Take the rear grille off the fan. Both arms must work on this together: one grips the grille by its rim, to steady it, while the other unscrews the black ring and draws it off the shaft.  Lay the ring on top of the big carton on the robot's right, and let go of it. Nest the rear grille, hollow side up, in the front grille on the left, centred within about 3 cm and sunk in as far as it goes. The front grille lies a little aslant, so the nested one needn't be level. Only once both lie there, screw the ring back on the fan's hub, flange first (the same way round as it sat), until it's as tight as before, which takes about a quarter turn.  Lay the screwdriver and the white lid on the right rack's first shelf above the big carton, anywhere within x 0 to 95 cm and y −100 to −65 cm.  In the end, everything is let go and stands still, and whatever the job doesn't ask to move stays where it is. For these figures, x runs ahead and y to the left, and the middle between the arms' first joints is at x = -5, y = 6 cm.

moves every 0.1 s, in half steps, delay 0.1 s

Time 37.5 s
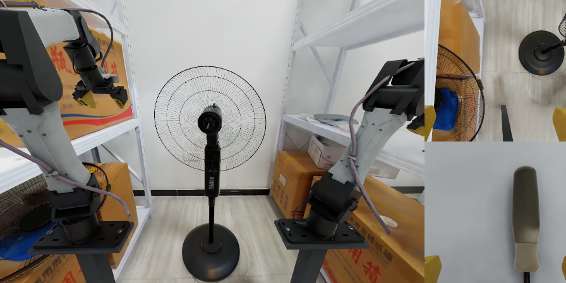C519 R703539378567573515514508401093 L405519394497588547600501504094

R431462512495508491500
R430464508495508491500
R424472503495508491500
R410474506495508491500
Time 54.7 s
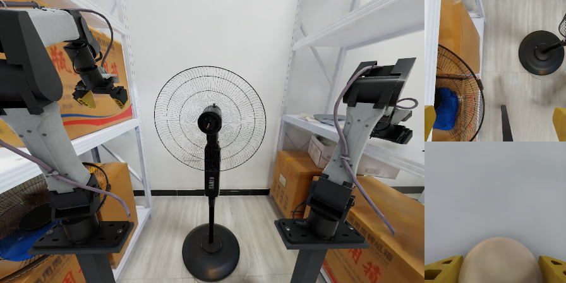C519 R692547403584547528531501405056 L405519394497588547600501504094

R514542498495498505500
R514542498495498505526
R512542499495498507526
R508540499493498507515
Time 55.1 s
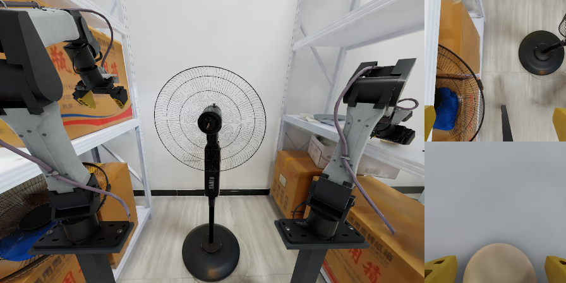C519 R693549403583548528531501405080 L405519394497588547600501504094

R504524502
R502510502
R500510502
R485488496
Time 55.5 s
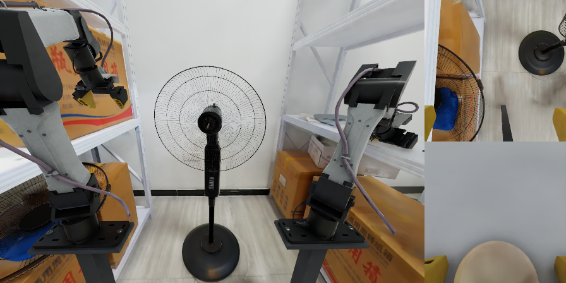C519 R693551403583549527531500405081 L405519394497588547600501504094

R469468490
R456448485
R446428482
R460430488505500493500
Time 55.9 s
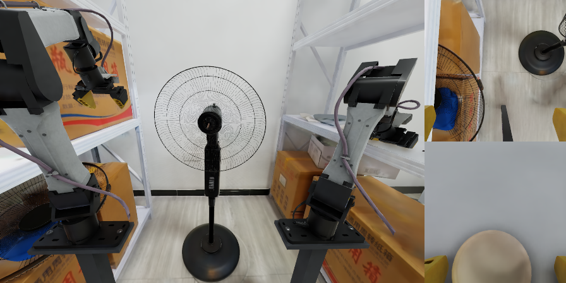C519 R690549401581553526532498405081 L405519394497588547600501504094

R471440495507500491500
R476466501504500496500
R478480501
R480480502
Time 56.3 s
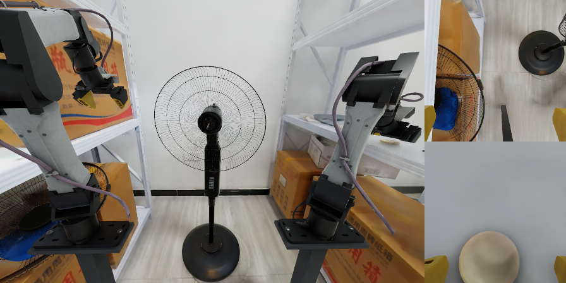C519 R689545400581552526532499405081 L405519394497588547600501504094

R480476502504500496500
R482478500
R490484497
R498492496
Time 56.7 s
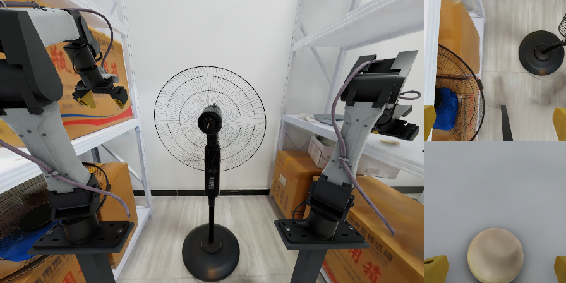C519 R686541400582550528533499405081 L405519394497588547600501504094

R500502496
R500504500
hold
hold
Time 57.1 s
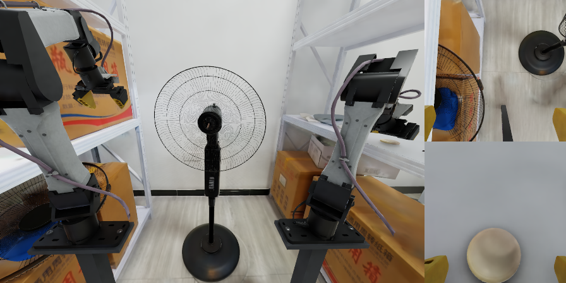C519 R686542400582550527532499405081 L405519394497588547600501504094

hold
R476484501504496502500
R450466502508494501500
R430450502510490503500
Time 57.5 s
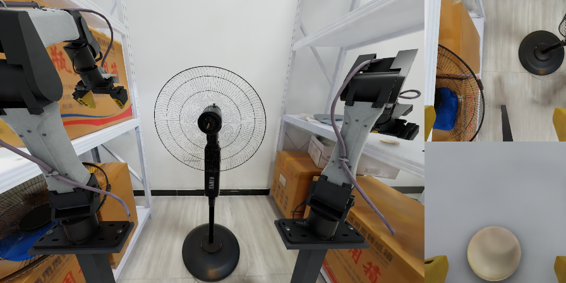C519 R683541399582551528532500405081 L405519394497588547600501504094

R444450504512490501500
R442462505512490503500
R432482506509488509500
R418486507509486511500
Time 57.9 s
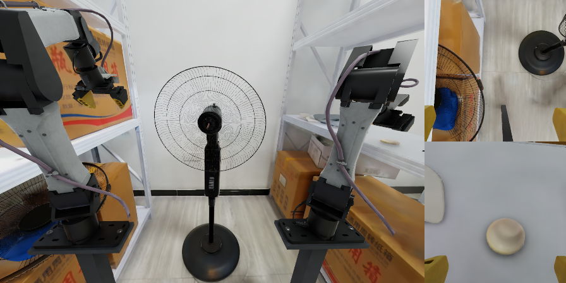C519 R672533399581549533536505407081 L405519394497588547600501504094

R439482509511488507500
R436486505511488507500
R428498504509486509500
R412504506509484511500
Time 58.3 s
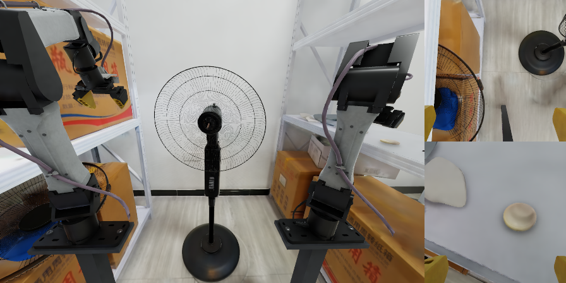C519 R661529399577549540541510409081 L405519394497588547600501504094

R432500508509486509500
R432502506509488509500 L516496502505494493460
R428512502509486511500 L533492506508490485460
R414518502508484513500 L547488509512486479471
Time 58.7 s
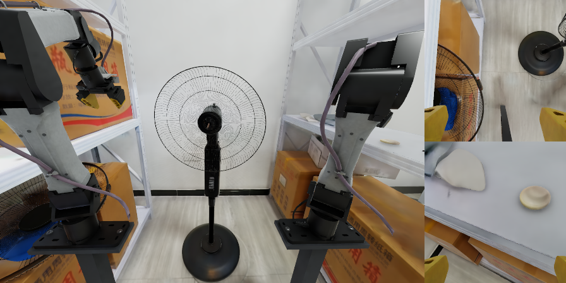C519 R648529399573549548547516413081 L407519394498588548600499506055

R434510504507488511500 L543490503510486479489
R434512504509488511500 L544488501511484477495
R428520502508486513500 L547488503513484474500
R415526500508484515500 L553486502513482472500
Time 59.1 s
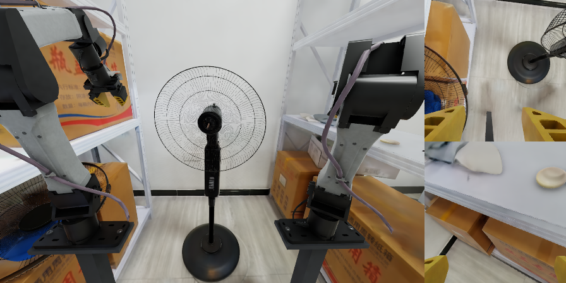C519 R636530399567550555551522417081 L413516396502584553599489512045

R436516501507486511500 L544490499509484477500
R436520501508486513500 L542490499509484475500
R428526500508484513500 L542490501509484473500
R415532498508482515500 L548486500511484471500
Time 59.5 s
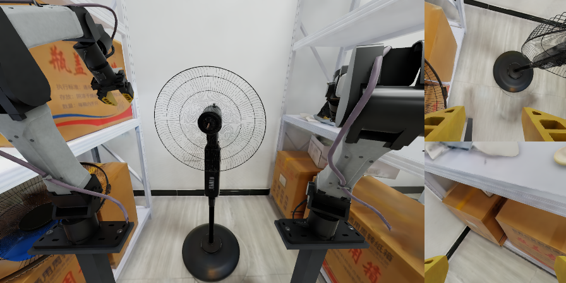C519 R626531398561549562556528422081 L419515397507581558596479518045

R436522499506486513500 L540490497507486475500
R437524497506486513500 L538488498507486473500
R429530496506484515500 L540488499509484473500
R417536494508480515500 L546484501511484471500
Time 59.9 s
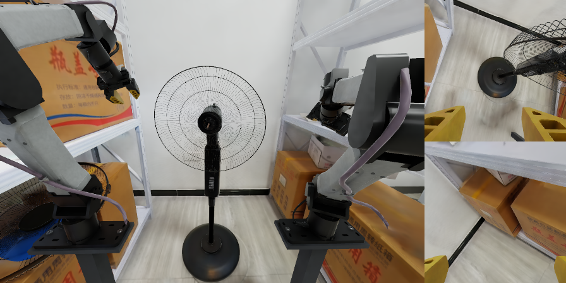C519 R612534397552549570561536430081 L426512398513576564591466523045

R437524495506486513500 L536488496507486475500
R439526495506486513500 L530488497505484475500
R433530492506484515500 L532488498507484475500
R422538489506480515500 L536486500509484473500
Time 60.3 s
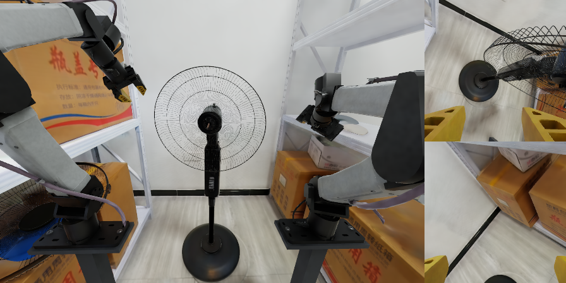C519 R600537395540547578566544439081 L432509398519570569584452526045

R443528491506486513500 L526490497505486477500
R443528493506486513500 L522488497505484477500
R437532491504484516500 L526488501507482475500
R424536491506480517500 L532484500507482471500
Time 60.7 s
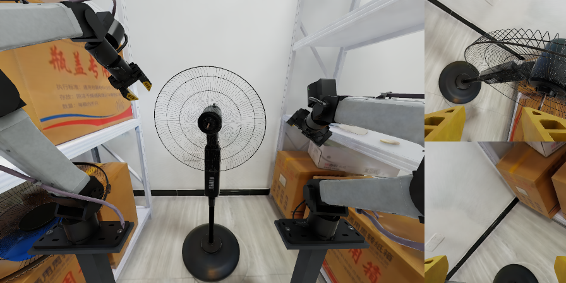C519 R589540394529545585569551449081 L437506399523565573577442527045

R451524494504488514500 L518492496504484479500
R449524496504488514500 L518490498503482477500
R439520497508484515500 L522486501507482473500
R429524498508480517500 L526482501509482471500
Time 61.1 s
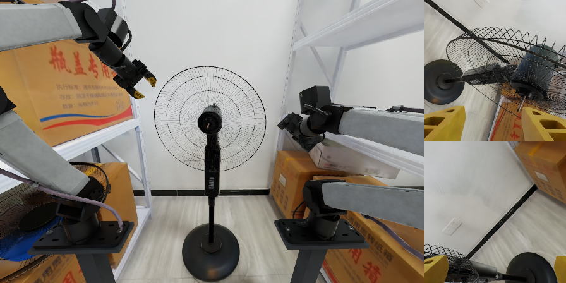C519 R576544392513542590570560462081 L443503399527557577566430528045

R430520506508482519500 L524484499506480469500
R427514513506484519500 L522484499506480469500
R421514517506482519500 L522484501506480469500
R449518514499490512500 L510492499501484478500
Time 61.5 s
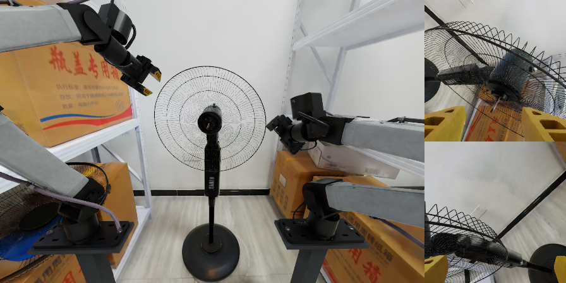C519 R562543394496533594567571478081 L449499400531548582552419528045

R451522516497492510500 L508492499502484480500
R440514521500490514500 L512490501505484477500
R422512525502486516500 L518484500507484473500
R442520519497490510500 L510492499503486477500
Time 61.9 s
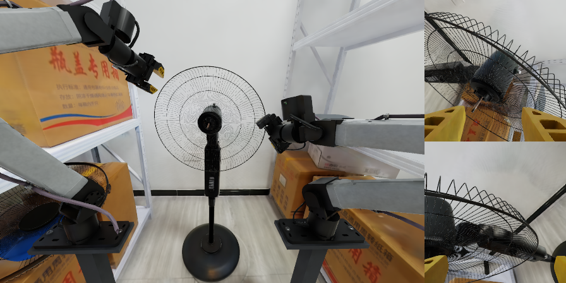C519 R551543397485528595561578487081 L453496400532542585540413528045

R444520519497492508500 L508490501503484477500
R436512522499492512500 L512490501505484475500
R422510523500488514500 L516486500505484471500
R442516517497492508500 L508492499503486477500
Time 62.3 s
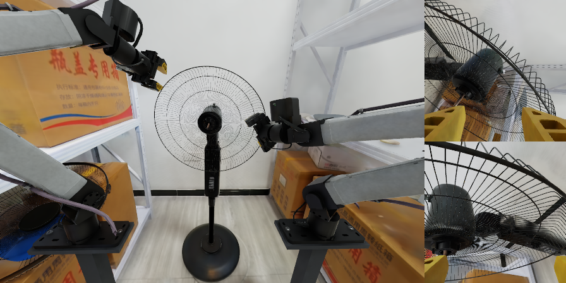C519 R540543400476524594554584493081 L456493400533535588527407527045

R440508517499492510500 L506490501503484477500
R430500520504492514500 L510490501505484475500
R418496522506490515500 L514488502505484471500
R436500520503492510500 L506494501503486477500
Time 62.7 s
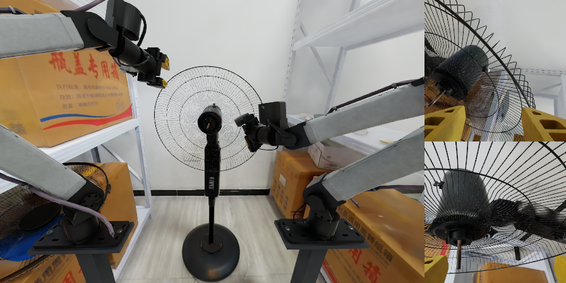C519 R530544402469520593548588498081 L459491401533528590515404525045

R434494520503492512500 L504494504503486477500
R424480521508492517500 L508494503503486475500
R410484523508490519500 L514492502505486471500
R430492518506492513500 L510498503501486478500
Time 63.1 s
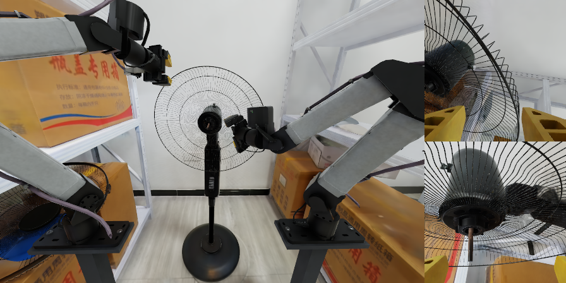C519 R517544404461512591539592504081 L463487401532519593498402521045

R430496520506492513500 L511502507499486478500
R424492525508492519500 L513502511501486476500
R416496526508490519500 L518504512501486476500
R428502522504492514500 L513510511500488480500
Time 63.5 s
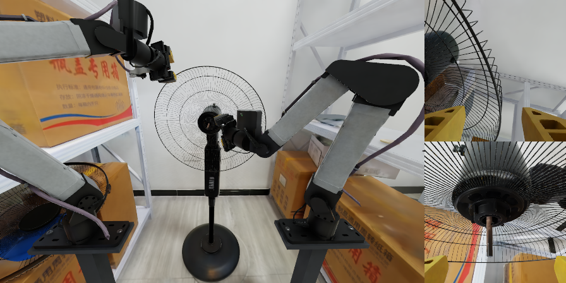C519 R507543406457504590529595510081 L466485401531513594485403518045

R449500530501492512500 L514512513498488482500
R466492536503494512500 L511512511498488484500
R474492539503494512500 L513512511498490486500
R480496539501494510500 L509514511499490488500
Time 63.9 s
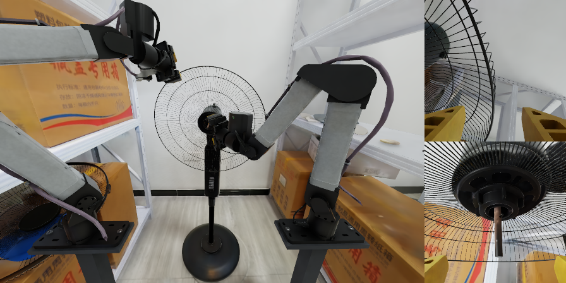C519 R500542410454498589520597513081 L469484403528508596473405516045

R484498536501494508500 L507514509499492490500
R484498532503494506500 L507514507499492492500
R484498532503496506500 L509514507499494494500
R486500532502496504500 L509514507497494494500
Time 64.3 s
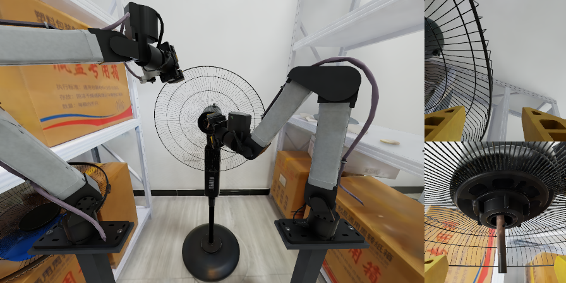C519 R499542413453495588516598513081 L470484404525505597467407514045

R488498534500496504500 L509516507497494494500
R489498527 L509514505498496496500
R488500521 L504512504
R490504517 L502512502
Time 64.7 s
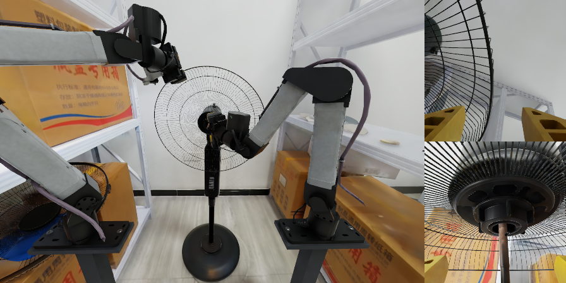C519 R498541415453494588513598514081 L471484404524505597464408514045

R490504517 L502512502
R492502517 L502512502
R492502519 L502512502
R493504513 L502510502
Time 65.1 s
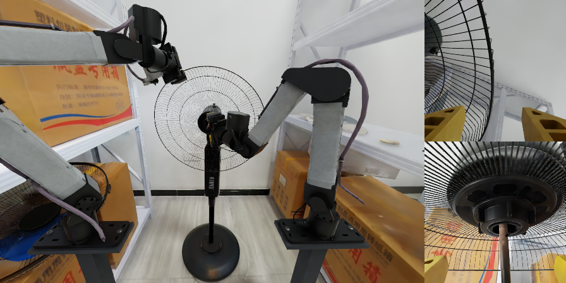C519 R498541416452494588512598514081 L471485404524505597464408514045

R495504507 L502508502
R496502502
hold
hold
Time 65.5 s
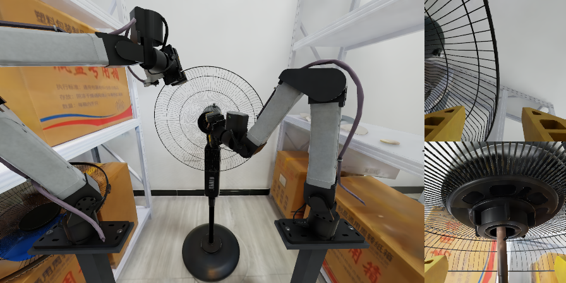C519 R497541417452494587512598514081 L471486405523506597465407514045

hold
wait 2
R497502508 L513494527501498506500
R494504515 L524490548501498510500
R493504513 L524482550503498510500
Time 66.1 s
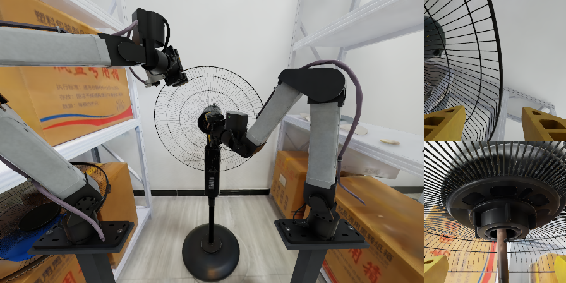C519 R497542418452494588513598514081 L474489408523509597468407516045

R497502512 L509468545507498505500
R499496512 L502462538508500501500
R499496510 L501466530506502499500
R499498510 L503468526506504499500
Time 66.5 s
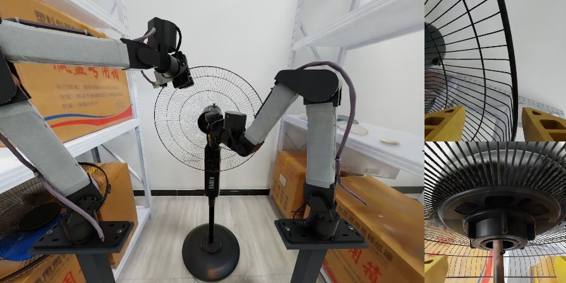C519 R497542420452494588514598514081 L476489414520509598470406515045

R499498510 L503464524506504497500
R499500512 L501464524508504497500
R499498512 L501466522508504497500
R499498512 L500468518506504499500
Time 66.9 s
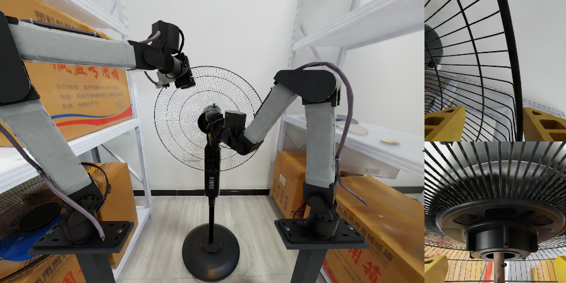C519 R497541423452494588514598514081 L477489419520509598469406515045

R499498512 L500468518506504499500
R499498506 L499466512506504499500
R497498506 L499466508506504499500
R497498508 L498466504506504497500
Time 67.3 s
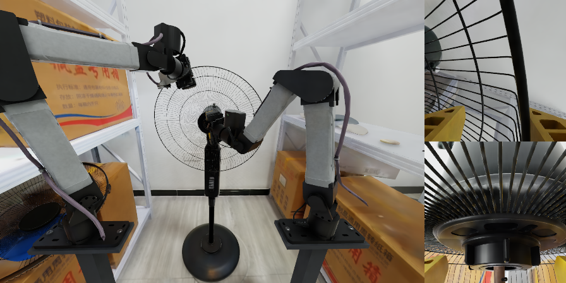C519 R497541425452494588514598514081 L478489421521510597470406516045

R499498508 L496466502508502497500
R500500504 L494468503506502497500
L494470503506502499500
L496474502
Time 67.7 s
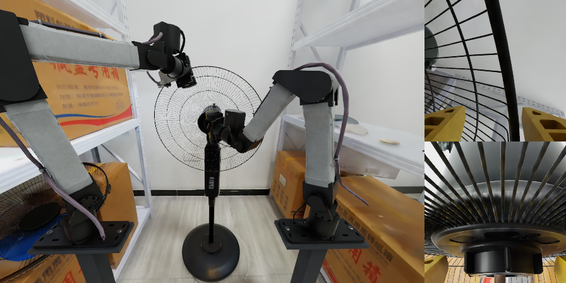C519 R497541426452494588514598514081 L477487421521507598469406514045

L498486500502502500460
L500494500500502500460
L500498500500500500480
L498498498
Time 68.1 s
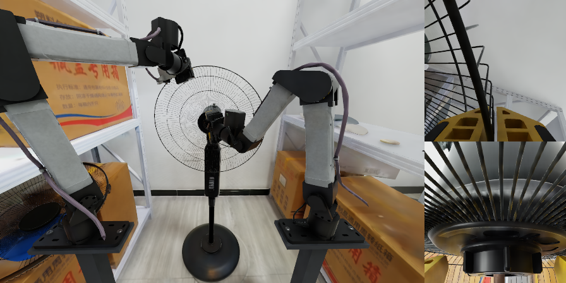C519 R497541426452494588514598514081 L477485421522507597471405513004

hold
hold
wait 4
R500500500500500502489
R500500500500500502488
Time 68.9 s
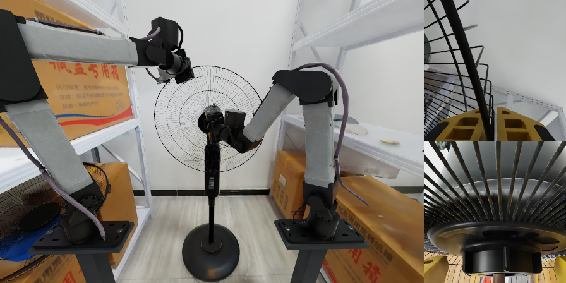C519 R497541426452494587513598514077 L477485421522507597471405513004

R500500500500500500494
hold
hold
hold
R500498500502500500460
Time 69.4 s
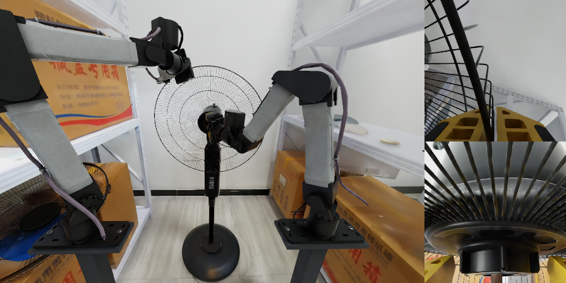C519 R497541426452495587513598513070 L477485421522507597471405513004

R500496500502500500460
R500498500502500500460
R500498500500500500460
R500498500500500500460
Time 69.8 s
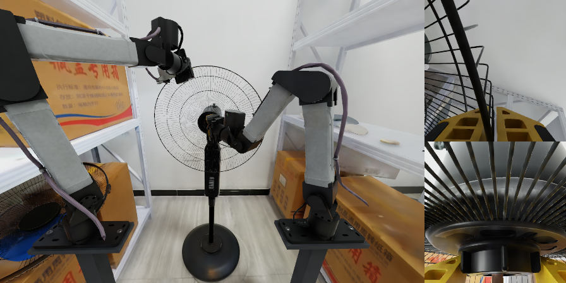C519 R497541426452494587513598514050 L477485421522507597471405513004

R500498500500502484490
R500498500499506470490
R500498500499508456490
R500494500502508449490
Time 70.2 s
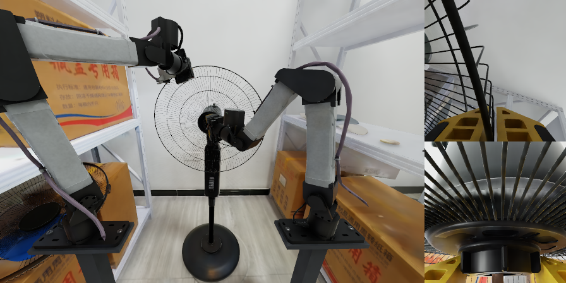C519 R497541426452500588519598511050 L477485421522507597471405513004

R504496500503510441490
R506496501505512437490
R506498501505512439490
R506500501505512441490
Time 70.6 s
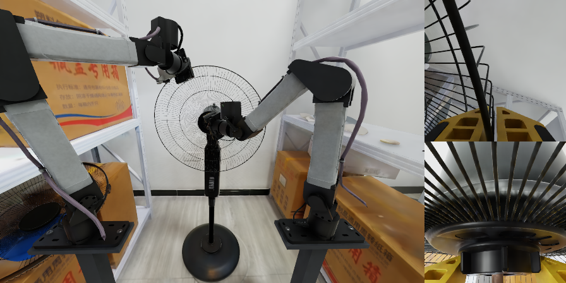C519 R497541426457515589546588507050 L477485421522507597470405513004

R506500501503512443490
R506500501504512445490
R506500501504510445490
R506500501504510445490
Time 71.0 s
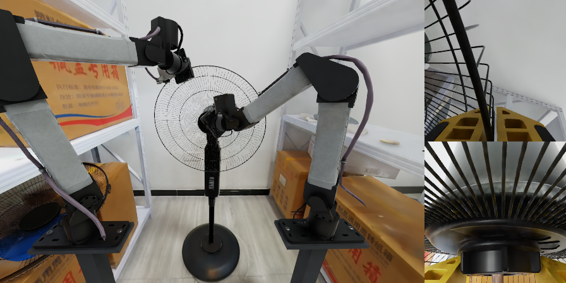C519 R497541426466527590568573504050 L477485421522507597470405513004

R506500501502510445490
R506500501504512445490
R506500501504514445490
R506500501504514445490
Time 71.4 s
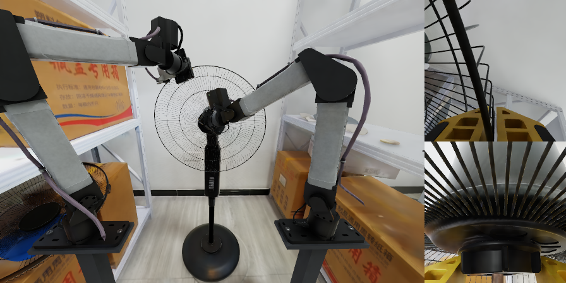C519 R497541426477536590585552501050 L477485421522507597470405513004

R506500501502512445490
R506500501502512445490
R508500501502512445490
R508500501504512445490
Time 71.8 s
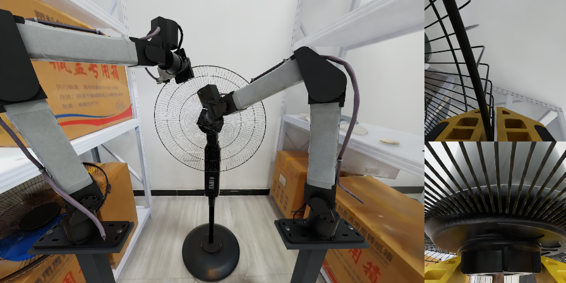C519 R497541426489541590595531497050 L477485421522507597470405513004

R506500501504512445490
R508500501504512445490
R506498501503508459490
R506500503503506475490
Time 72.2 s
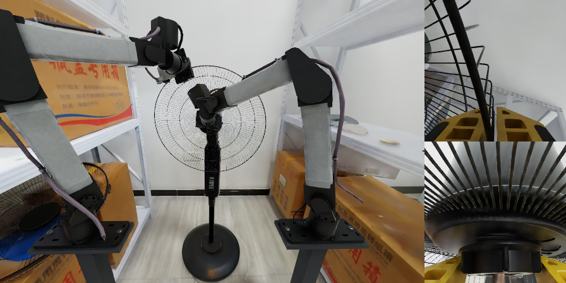C519 R497541426504543590600504493050 L477485421522507597470405513004

R504500502502504486490
R502500498503502490490
R501500494503502490490
R501500492503502492490
